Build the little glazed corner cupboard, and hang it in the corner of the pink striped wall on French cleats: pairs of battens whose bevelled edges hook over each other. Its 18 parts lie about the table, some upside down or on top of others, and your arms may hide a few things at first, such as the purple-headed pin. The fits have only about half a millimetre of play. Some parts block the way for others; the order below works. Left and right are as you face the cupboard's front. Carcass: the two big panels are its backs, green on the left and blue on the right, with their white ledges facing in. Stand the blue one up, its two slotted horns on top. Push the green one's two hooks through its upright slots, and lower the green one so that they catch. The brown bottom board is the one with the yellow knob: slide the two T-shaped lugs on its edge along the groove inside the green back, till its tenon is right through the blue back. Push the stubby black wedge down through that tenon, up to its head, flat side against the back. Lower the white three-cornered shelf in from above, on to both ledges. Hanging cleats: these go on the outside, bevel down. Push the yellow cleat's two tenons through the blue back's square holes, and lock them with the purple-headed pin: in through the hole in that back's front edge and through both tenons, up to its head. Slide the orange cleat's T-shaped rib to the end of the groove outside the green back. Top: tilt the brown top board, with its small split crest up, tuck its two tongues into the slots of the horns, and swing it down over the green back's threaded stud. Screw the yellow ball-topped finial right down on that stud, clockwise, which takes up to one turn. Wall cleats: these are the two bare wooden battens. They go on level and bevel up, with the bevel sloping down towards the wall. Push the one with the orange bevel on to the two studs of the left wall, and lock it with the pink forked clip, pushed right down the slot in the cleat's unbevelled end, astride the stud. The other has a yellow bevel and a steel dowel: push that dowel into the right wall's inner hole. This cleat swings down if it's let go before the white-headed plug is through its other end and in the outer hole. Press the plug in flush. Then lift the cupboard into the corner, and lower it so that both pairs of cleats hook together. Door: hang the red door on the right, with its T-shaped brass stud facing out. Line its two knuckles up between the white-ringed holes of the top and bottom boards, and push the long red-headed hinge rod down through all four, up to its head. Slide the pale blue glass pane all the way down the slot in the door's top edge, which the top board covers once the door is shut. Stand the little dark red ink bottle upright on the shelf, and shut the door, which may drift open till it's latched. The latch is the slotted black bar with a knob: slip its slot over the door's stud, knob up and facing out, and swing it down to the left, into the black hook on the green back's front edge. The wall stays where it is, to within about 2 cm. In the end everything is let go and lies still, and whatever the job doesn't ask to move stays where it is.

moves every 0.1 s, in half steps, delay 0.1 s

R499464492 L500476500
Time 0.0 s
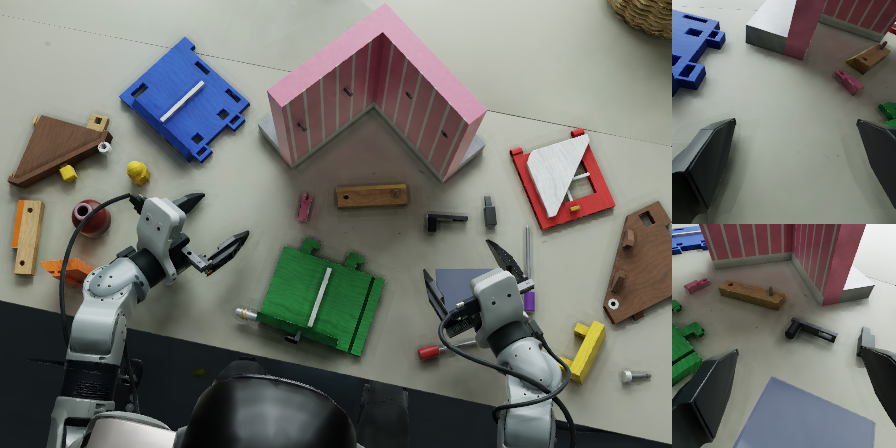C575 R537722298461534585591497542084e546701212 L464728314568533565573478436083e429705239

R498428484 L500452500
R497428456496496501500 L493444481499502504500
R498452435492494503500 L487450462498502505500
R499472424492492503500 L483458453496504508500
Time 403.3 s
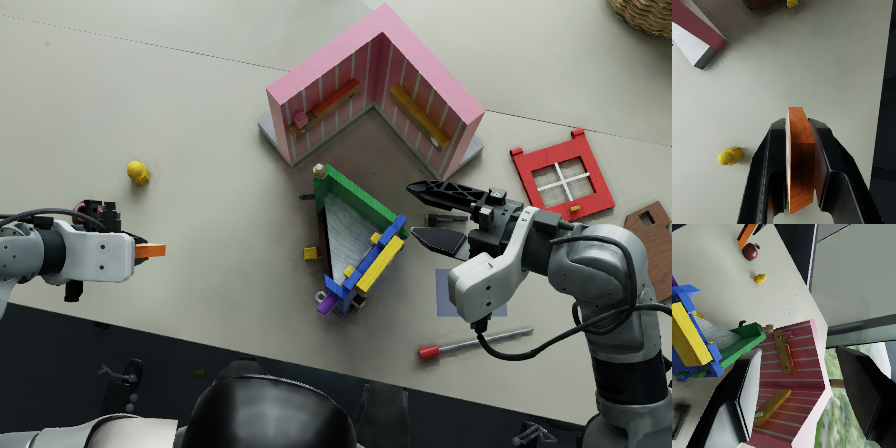C575 R517665297416539537484416553050e567669240 L447701295562575520494531405013e407663241

L575456497526518465490
L577454496526518465490
L577456496524516466490
L576456494524516466490
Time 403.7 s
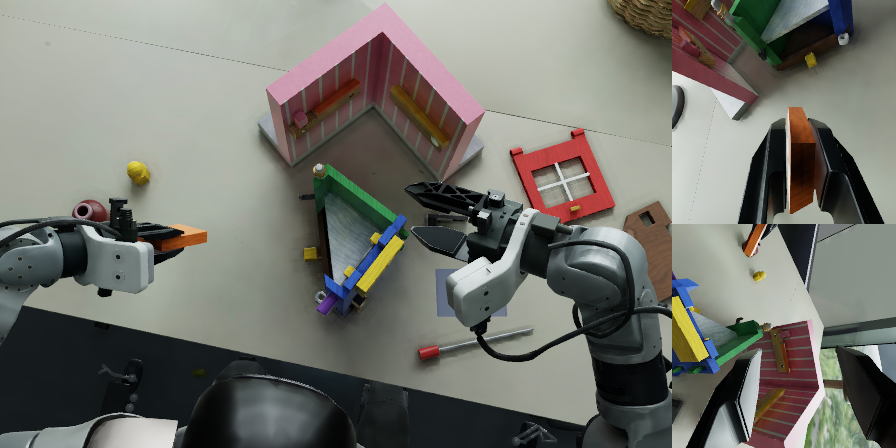C575 R517665297416540537482415550050e567669240 L459694296577558525493548412013e407665242

L575456495524518466490
L574456493524518466490e504482530
L572458494522518467490e508472540
L569458492522516467490
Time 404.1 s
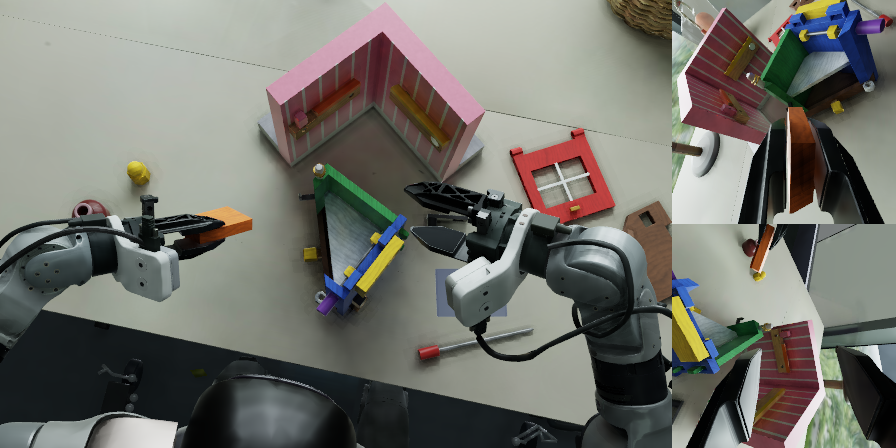C575 R517665297416540537482415550050e566669240 L472686296589539525495562422013e407665246

L568456495522516465490
L566466494520514467490
L563476493515514469490
L562486495512512473490
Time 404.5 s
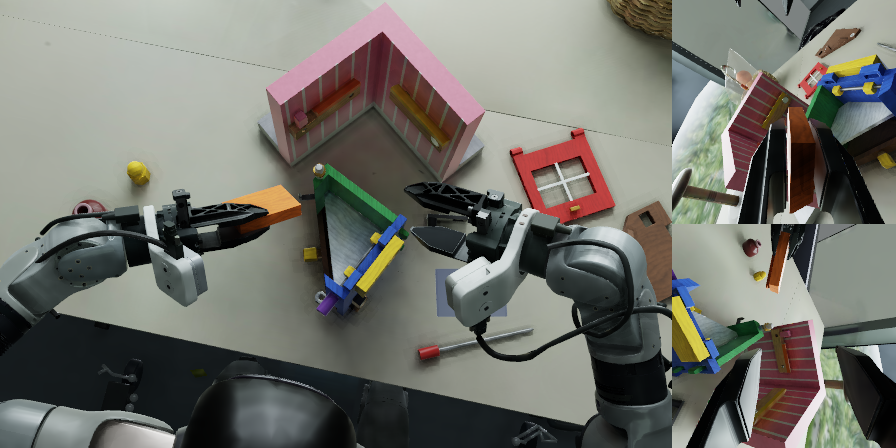C575 R517665297416540537482415550050e566670240 L484676297597514521503576435013e410665254

L559484494515514478490
L551484495517512481490
L540486499516508484490
L525492500509504490490
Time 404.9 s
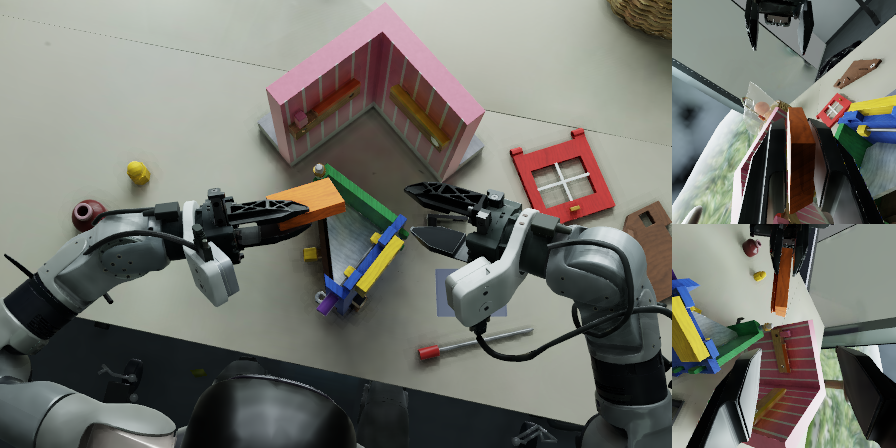C575 R517665297416540537482415550050e566670240 L495672296599495513512581443013e414679261

L520490497508504493490
L518488498508504493490
L520484497509506490490
L518486496507504491490
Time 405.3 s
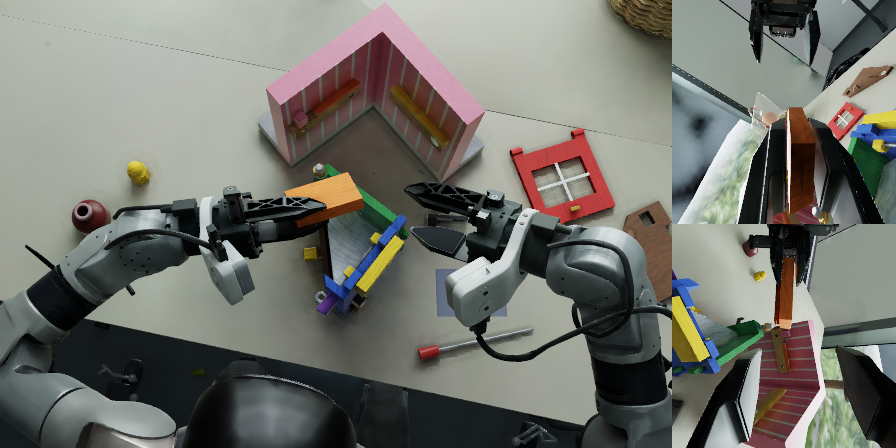C575 R517665297416540537482415550050e566670240 L499671297599491511514583446013e417683264

L515486495507506491490
L515486495508504493490
L515484495508506493490
L513486493508504493490
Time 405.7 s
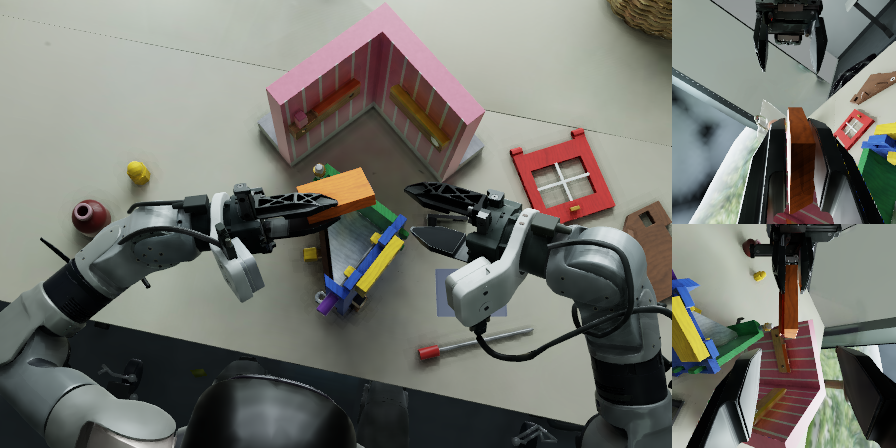C575 R517665297416540537482415550050e566670240 L502669297599486509517584449013e420685266

L509490495504504494490
L504492494
L502492493
L501492491
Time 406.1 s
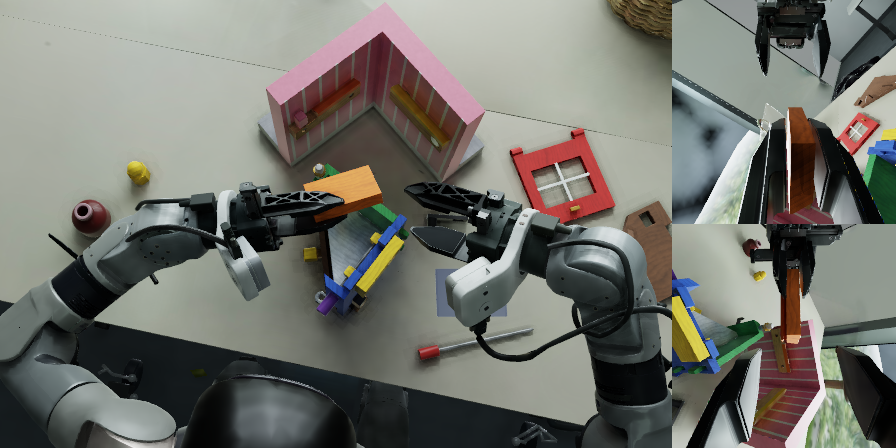C575 R517665297416540537482415550050e566670240 L503669297598484508518584450013e421686267

L501492491
L501492491
L500494494
L499494496
L499496498
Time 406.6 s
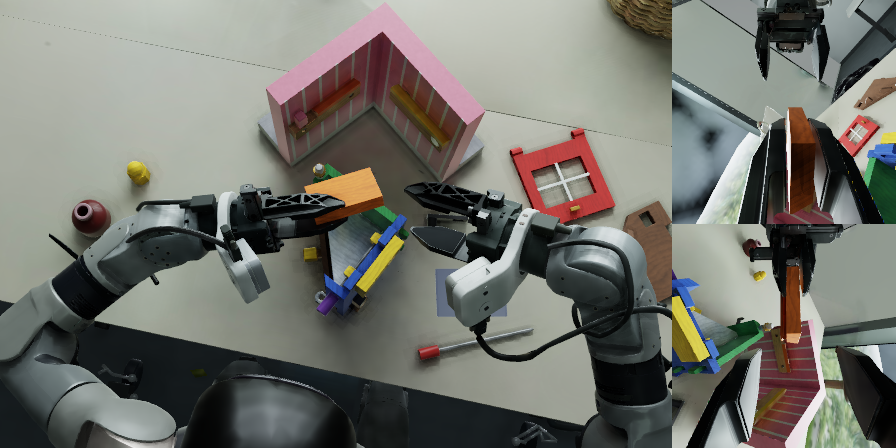C575 R517665297416540537482415550050e566670240 L503668296598483507518585450013e421686267

hold
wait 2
R485508505
R474514509
R474514509
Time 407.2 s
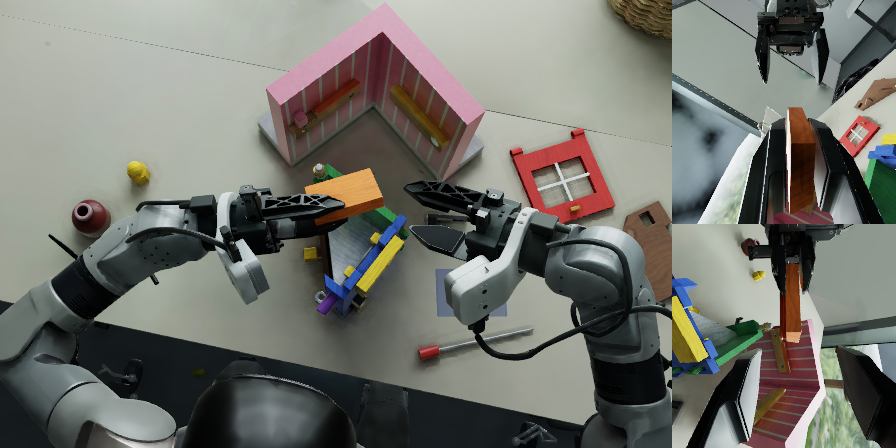C575 R515666298416539538483415550050e566670241 L503668296598483506518585450013e421686267

R477512508
R479510507
R481510507
R483508506
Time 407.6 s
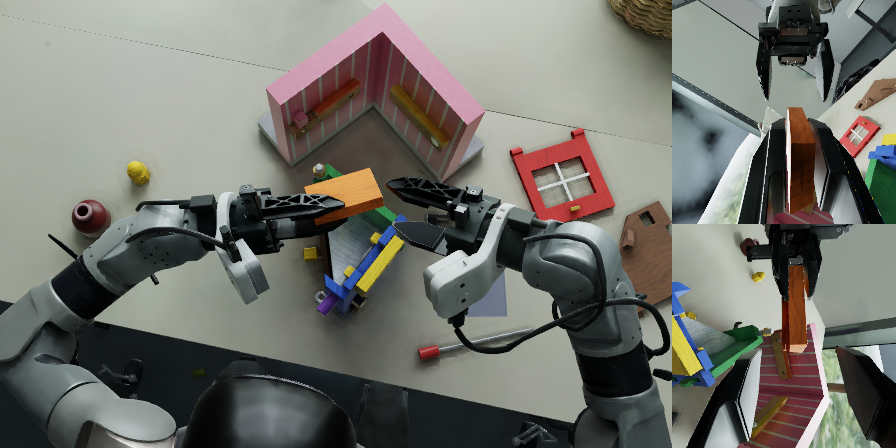C575 R512668299416540538483415551050e565671243 L503668296598483506518585450013e421686267

R483506506
R487504505
R487504505
R485504505
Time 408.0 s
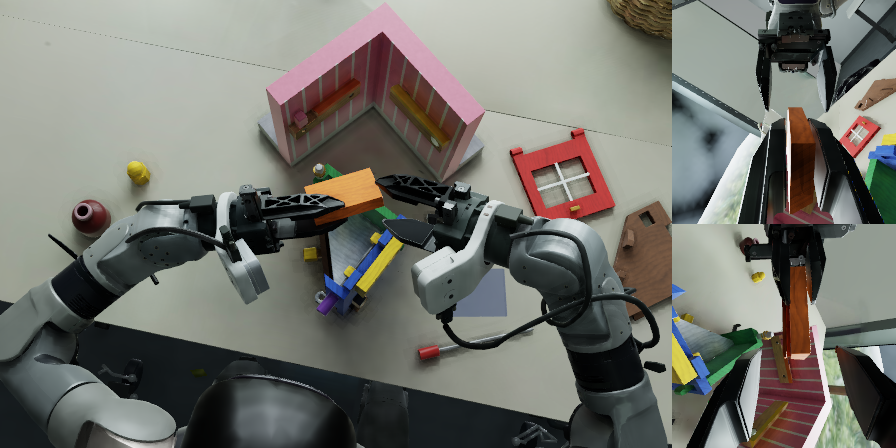C575 R510669300416540538483416551050e565672244 L503668296598483506518585450013e421686267

R486502503
R492502501
hold
hold
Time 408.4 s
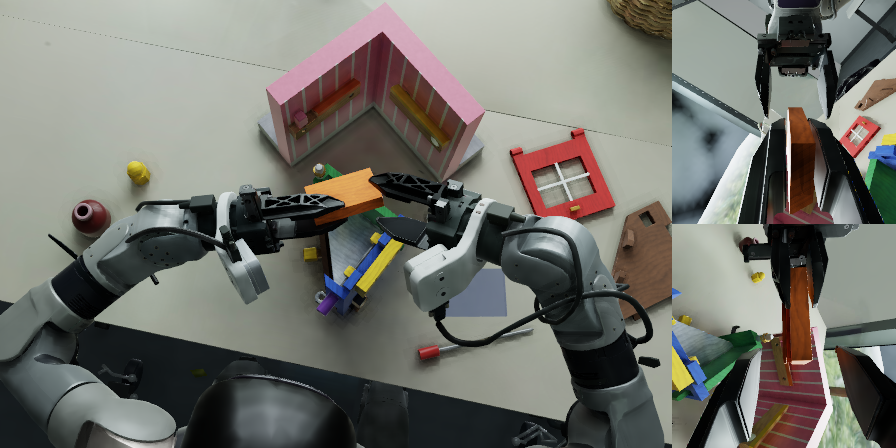C575 R509670301416540538483416551050e565672245 L503668296598483506518585450013e421686267

hold
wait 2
R497498499500500500460
R500498500500500500460
R500500500498500501463
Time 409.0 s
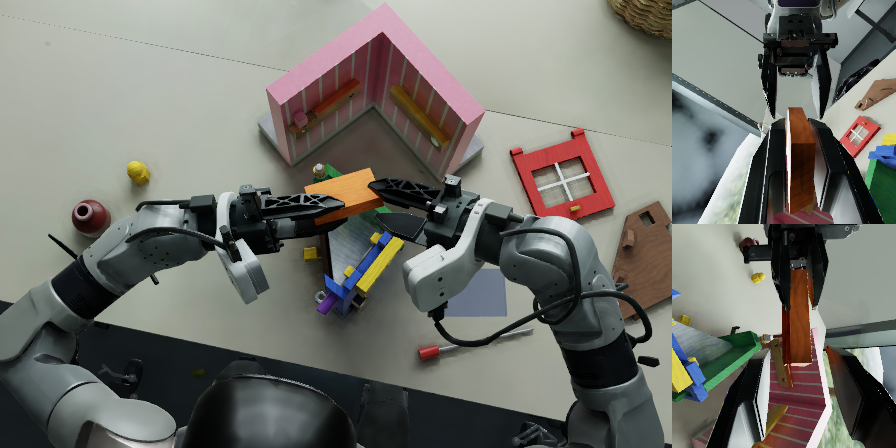C575 R508670301416540538483415550018e564672245 L503668296598483506518585450013e421686267

R502500499498500501482
R502502499498500501487
R502502499498500501487
R502502499498500501487
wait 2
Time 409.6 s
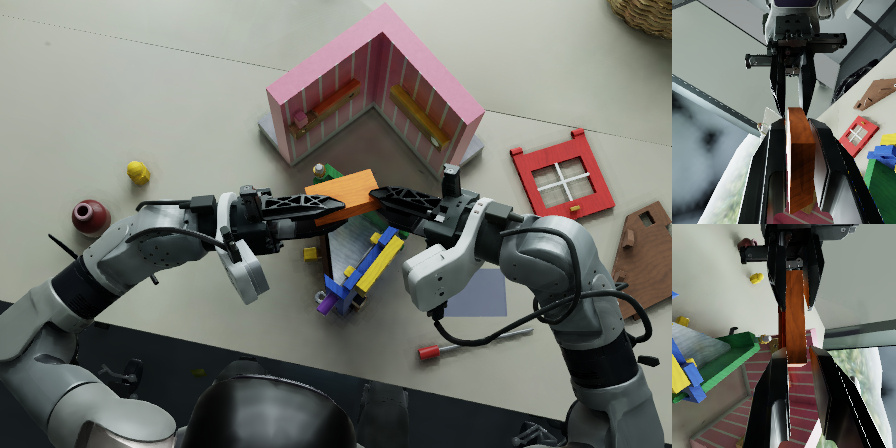C575 R508669301416539538483415550013e564672245 L503668296598484506517585450013e421686267

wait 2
L501500502500498500536
L501500502500498500536
L500502500501500502528
R499496503 L501504496501502504509
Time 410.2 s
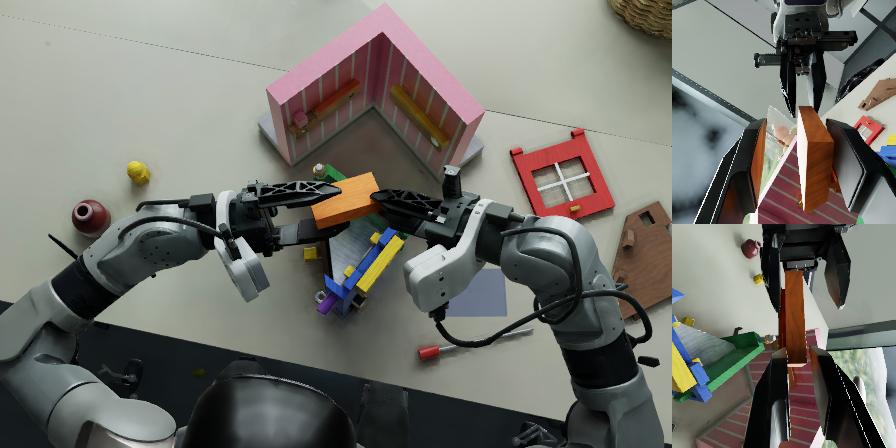C575 R509670300416540537482416552013e565672245 L503667297598482508520584450047e421686267

R499494503 L501504496
R498496501
hold
hold
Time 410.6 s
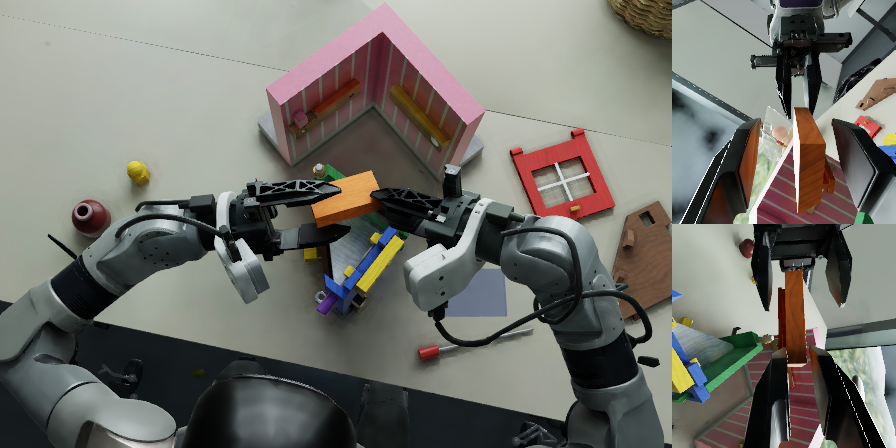C575 R509670301416540537483416551013e565672245 L503667296598483507518585450048e421686267

hold
L485504499
L471506497
L466506495
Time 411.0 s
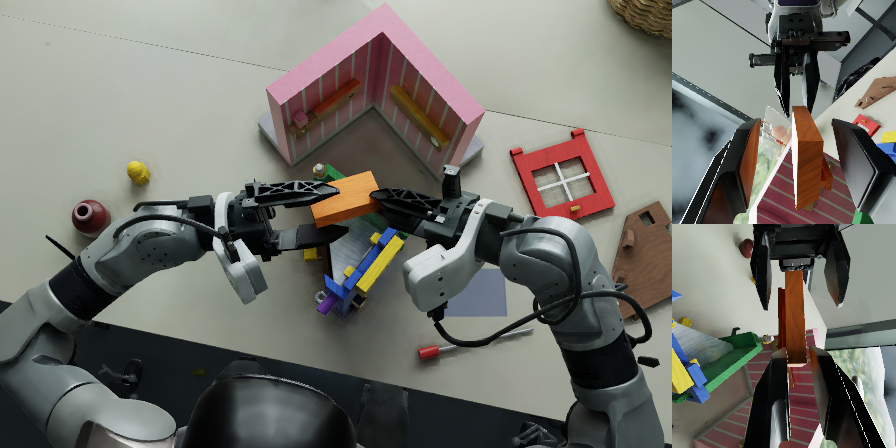C575 R508670301416540537483416551013e565672245 L501668296598484507517585451048e421686267

L478500497
L480498498
L481500500
L479502501
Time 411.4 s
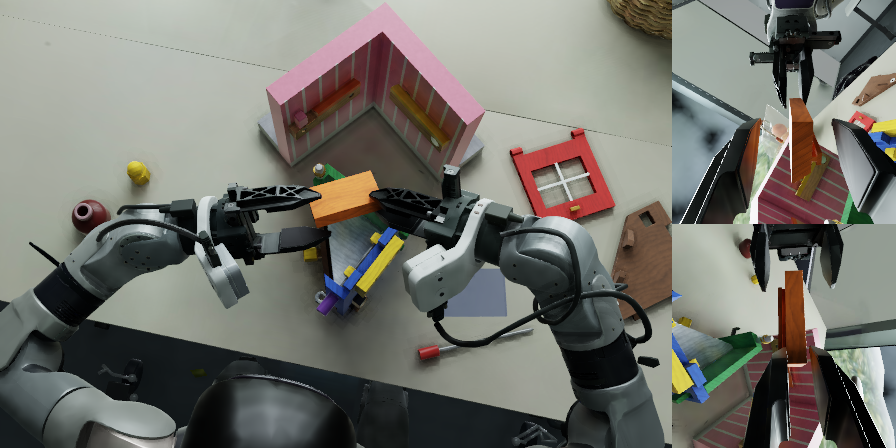C575 R508670301416540537483416551013e565672245 L497669295598484507517586451048e418685264

L481502500
L481502500
L481502500
L485500501
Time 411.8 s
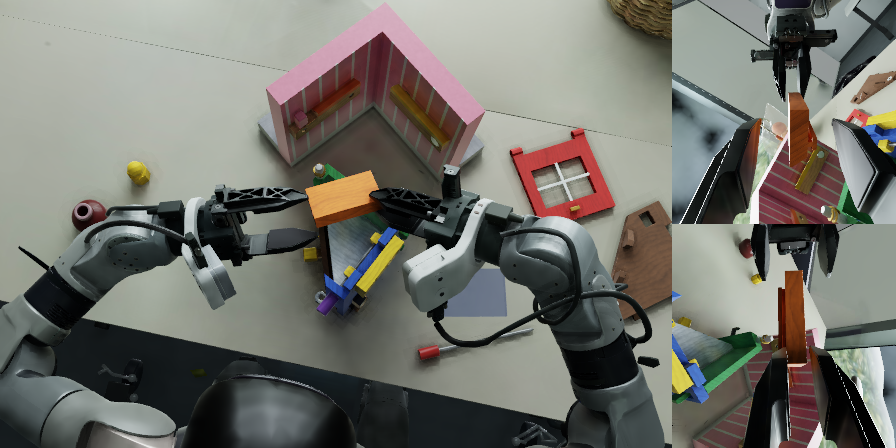C575 R508670301416540537483416551013e565672245 L494669295598484507517586451048e417684262

L492498501
L496498501
hold
hold
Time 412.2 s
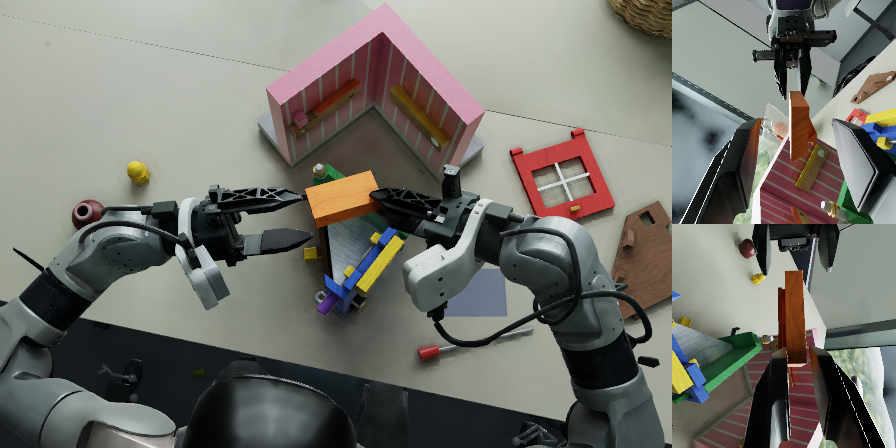C575 R508670301416540537483416551013e565672245 L493669295598484507518585451048e416683261

hold
L487522492486500503500
L476544481477498506500
L471560478467498509500
L476558479465498508500
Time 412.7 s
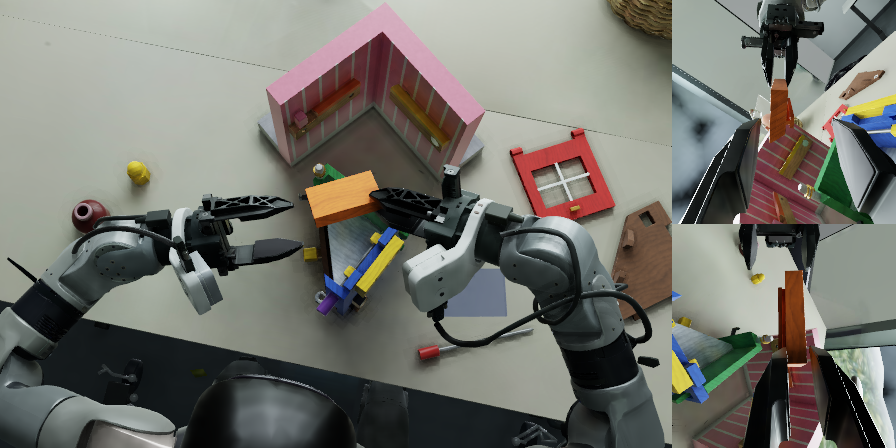C575 R508670301416540537483416551013e564672245 L490675294599488510515580443048e414683258

R484494508494504513490 L481558488463498509500
R469488515488510526490 L486564490461498510500
R455488518480512535490 L491570499458498508500
R454490519476512534490 L493576505457496511500
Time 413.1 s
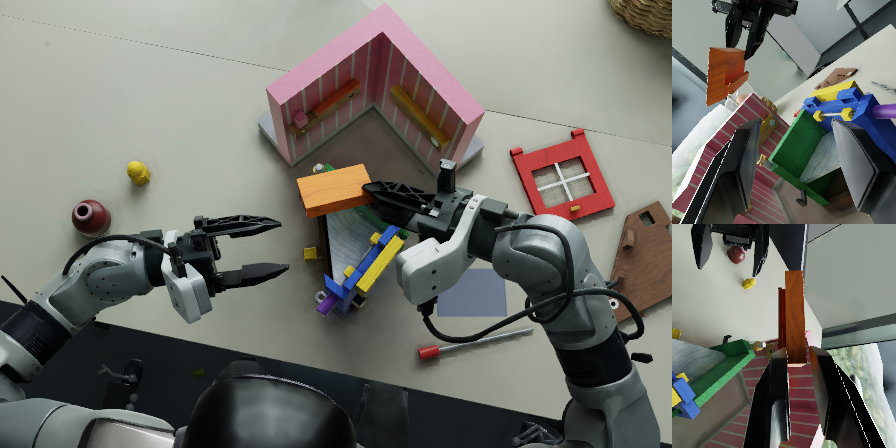C575 R505668303414531540495417555013e563674246 L486687292599497513512565425048e412682253

R454494520473512533490 L497578510457496511500
R457496522471514532490 L500578511455496512500
R459500521468514530490 L503580514455496512500
R461502520468514528490 L503580516455496512500
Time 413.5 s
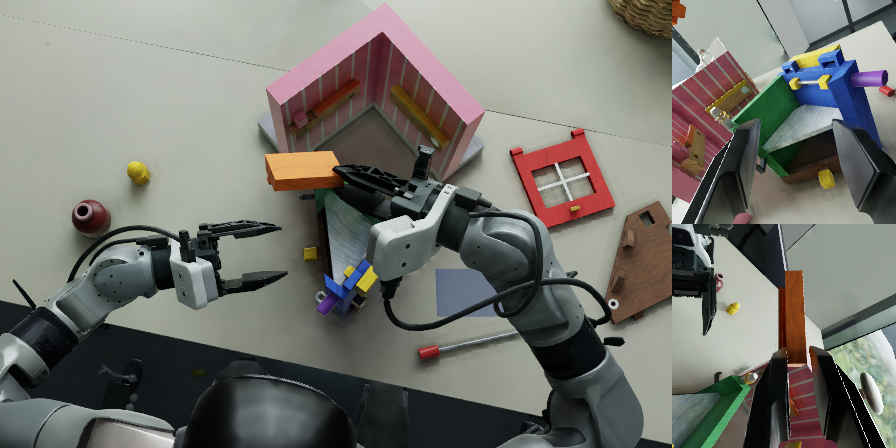C575 R497666307412521544516427567013e561676250 L486699294599506516511546412048e413685253

R465506521466514525490 L503582516455496512500
R467510520466516523490 L503582514455498512500
R471514519462516520490 L502582512456498513500
R472518518462516518490 L502582512456498513500
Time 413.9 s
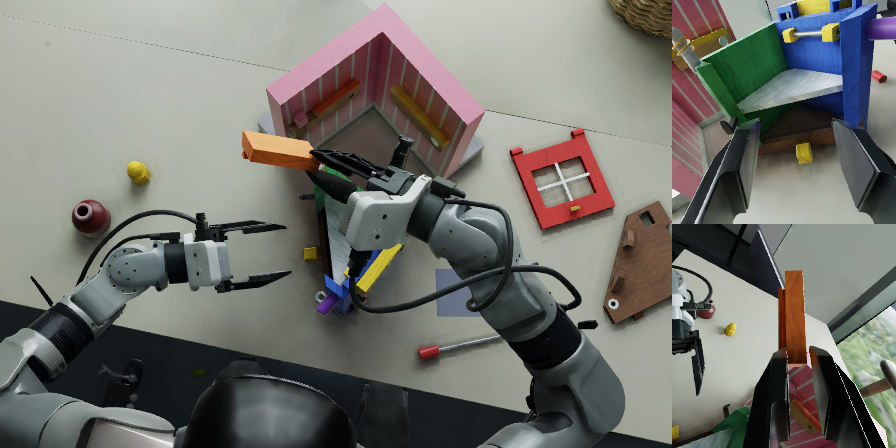C575 R492666310414517548531442575013e558677254 L486710297598515515511526404048e416688255

R477522519460516514490 L500582506456498513500
R479526518459516510490 L497582503455498512500
R484532516460516506490 L497556499469498509500
R489536517459516504490 L499530496483500506500
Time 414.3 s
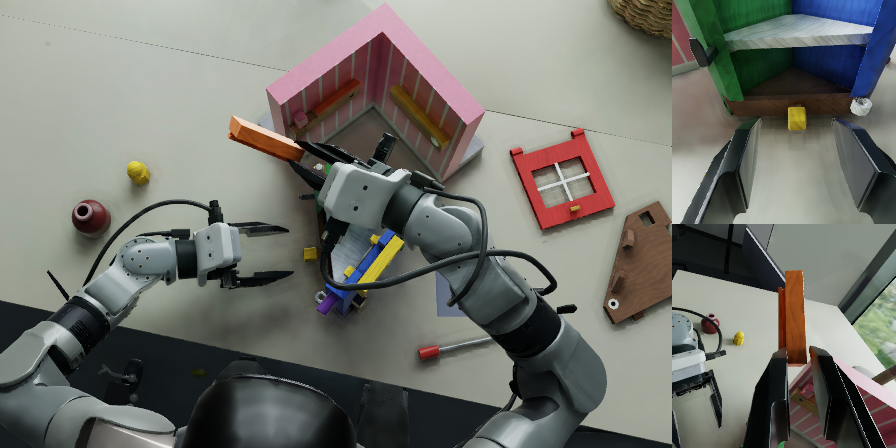C575 R488669314418522553544465583013e554677259 L486724299596525513513501401048e419692258

R493538517458516500490 L502510493495502504500
R498538518459516498490 L502506495
R503544516459516491490 L502504495
R507550514458514489490 L502502495
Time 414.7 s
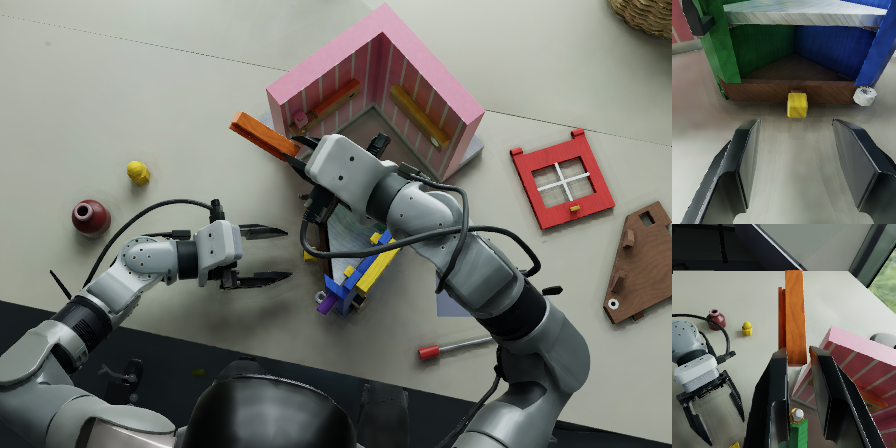C575 R488674317423534554551482584013e550675263 L486725299596527512513499401048e420692258

R512554511459512485490 L503502497
R516560509460512482490
R515554505468508482490
R512544504476506485490
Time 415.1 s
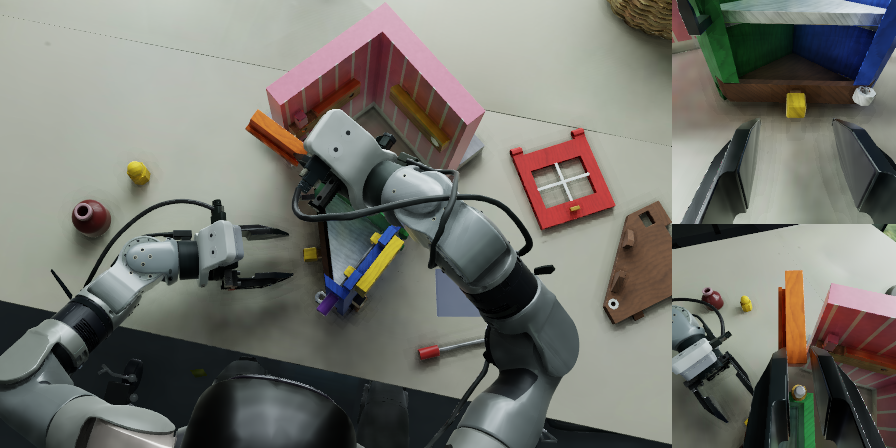C575 R491684319433554550558497581013e547671266 L486725299596527512512499401048e420692258

R510536503481504488490
R509532501483502487490
R509532501485502486490
R509532501485502486490
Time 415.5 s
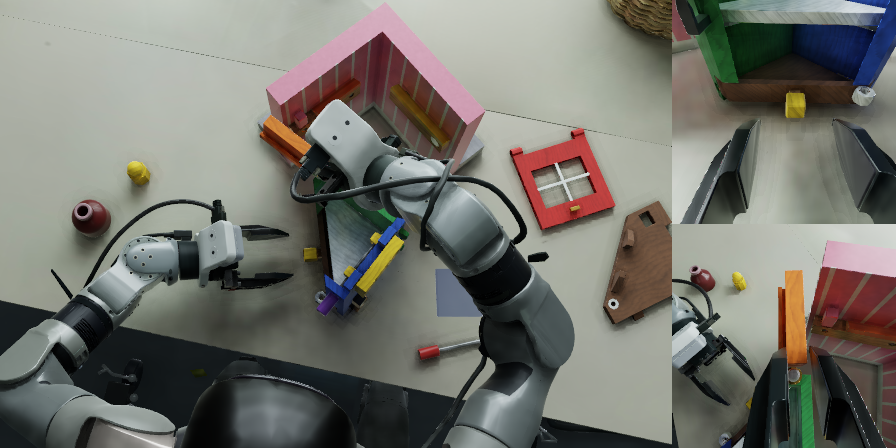C575 R492688320437563546560501580013e545669268 L486725299596527512512499401048e420692258

R510534505487502488490
R513534508490502489490
R511530513494500494490
R507526513496500495490
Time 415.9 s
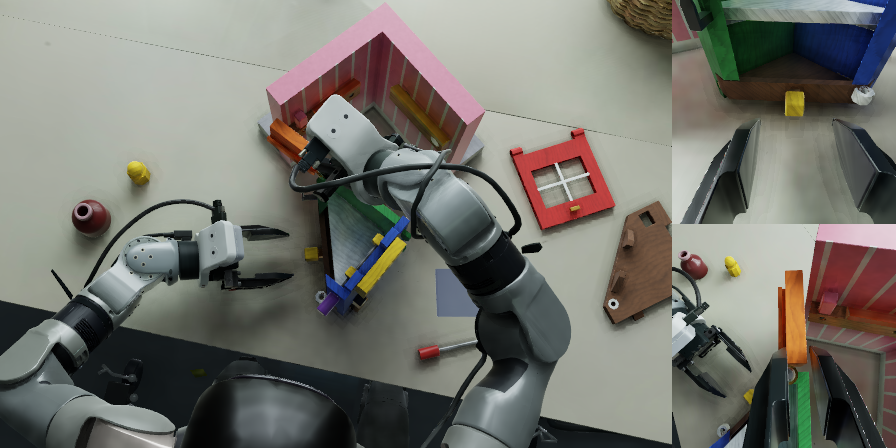C575 R494692321440568543561504579013e544668269 L486725299596527512512499401048e420692258

R507528513496500495490
R508530510495502493490
R510532509495502493490
R512534509495502493490
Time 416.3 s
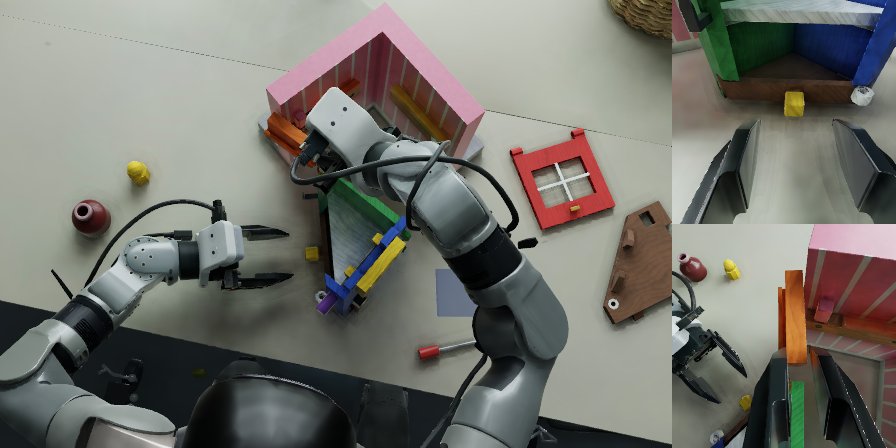C575 R493692323439567542559503580013e543667269 L486725299596527512512499401048e420692258

R513534506495502493490
R514532504495504491490
R517532500492506490490
R517532500492506490490
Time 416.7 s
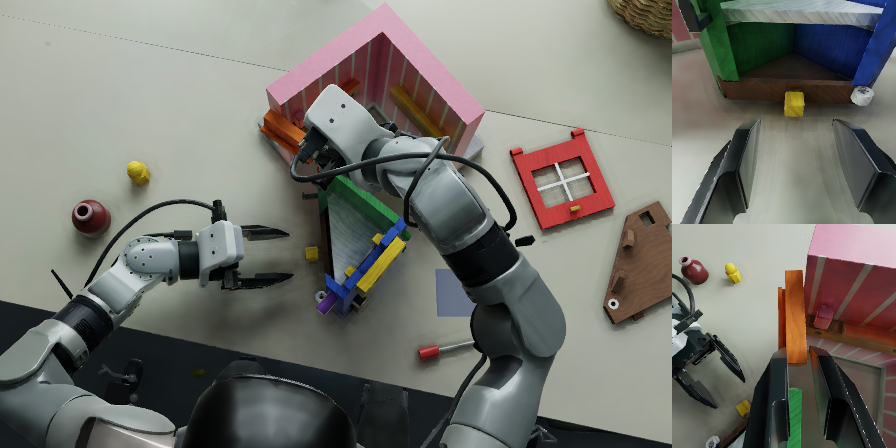C575 R492693324437565542558503581013e543667270 L486725299596527512512499401048e420692258

R519530500492506490490
R519530500494506489490
R519530500494506489490
R519530500494506489490
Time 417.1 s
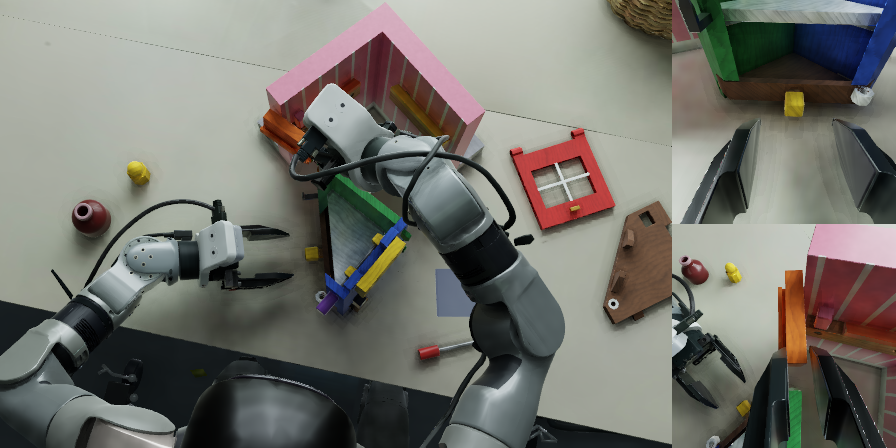C575 R492693325437566542558504582013e542667270 L486725299596527511512499401048e420692258

R518530498494506489490
R519530500494506489490
R519530500494506489490
R519530500493506492490
R518530498493506492490
R518530498492506490490
R518530498492506490490 L513504502
R518530498492506490490 L525506504
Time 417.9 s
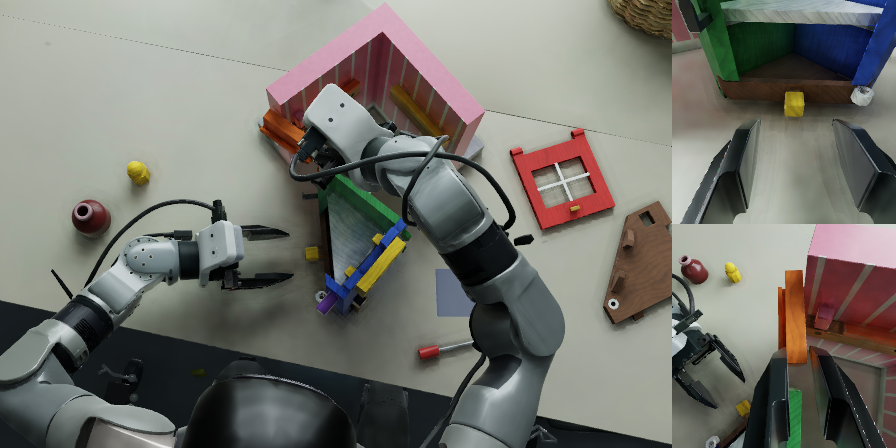C575 R492693325437566542558504582013e542667270 L487725299596526511512499401048e421693259

R519530500495506491490 L525508504500502500500
R518530498495506491490 L518510504
R518530498495506491490 L514512504
R519530500492506490490 L511510502
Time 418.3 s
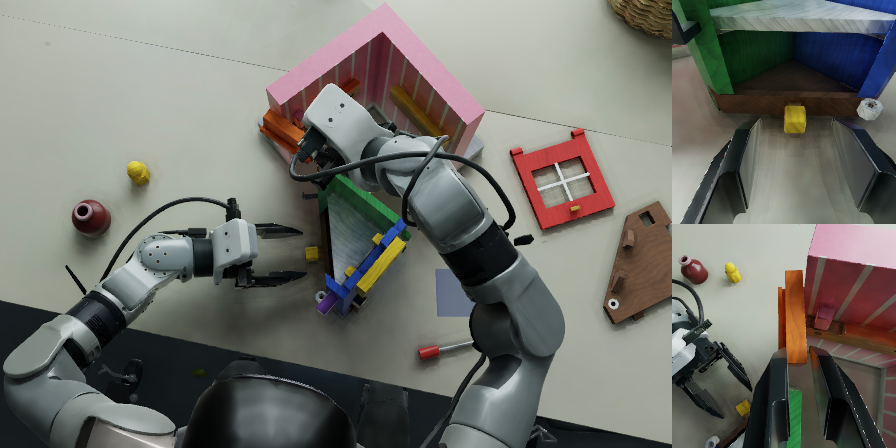C575 R492693325437565542558503582013e542667270 L491725299596525510511499401048e423694260

R519532500492506490490 L511508502
R518530498492506490490 L512508504
R518530498493506492490 L514508504
R518530498493506492490 L514508504
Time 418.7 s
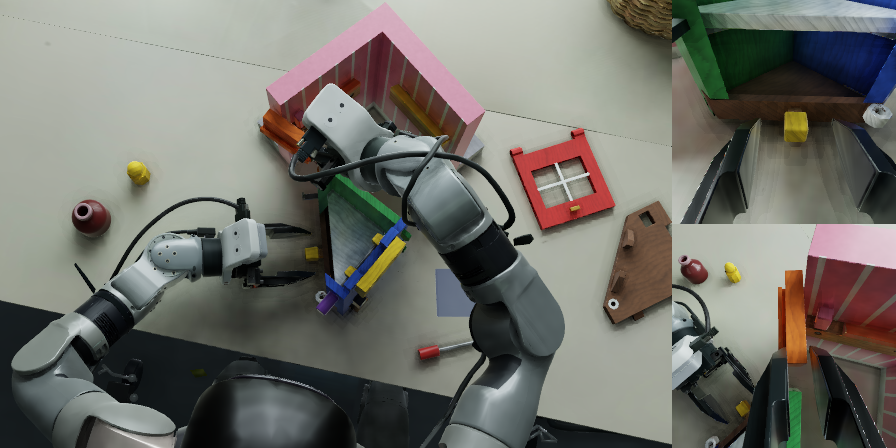C575 R492693325437566542558503582013e542667270 L493726299596526510511499401048e424695261

R518530498493506492490 L507506502
R518530498492506490490 L503504501
R518530498493506492490
R518530498493506492490
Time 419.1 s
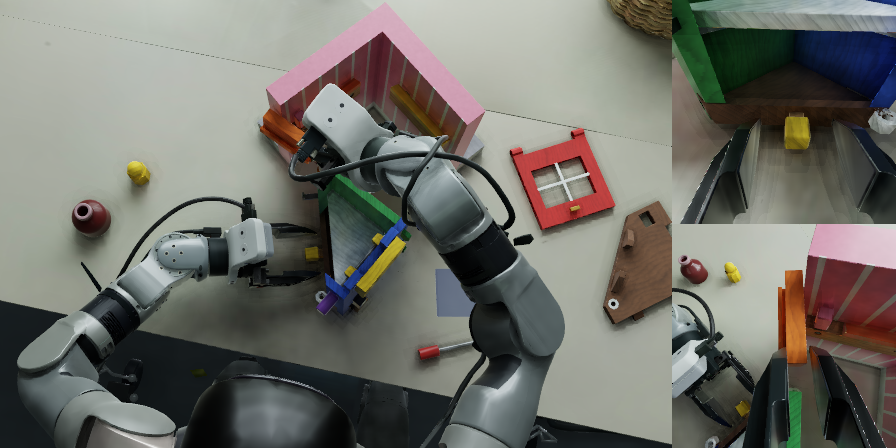C575 R492693325437566542558503582013e542667270 L495727300596526510511499401048e425696261

R518530498493506492490
R519530500492506490490
R518530498492506490490
R518530498492506490490
R518530498495506491490
R518530498495506491490
R519530500493506492490
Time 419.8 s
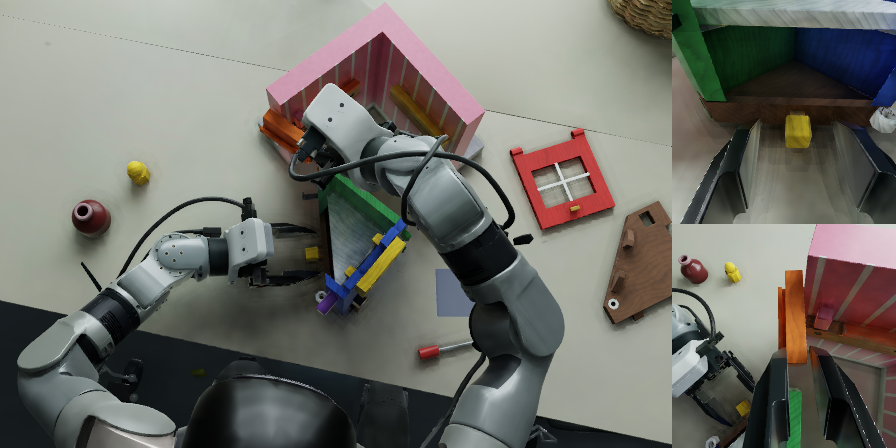C575 R492693325437566542558503582013e542667270 L495727300596526510511499401048e425696261

R519530500492506490490
R518530498492506490490
R518530498492506490490 L500500500502500499460
R518530498493506492490 L500500500502500499460
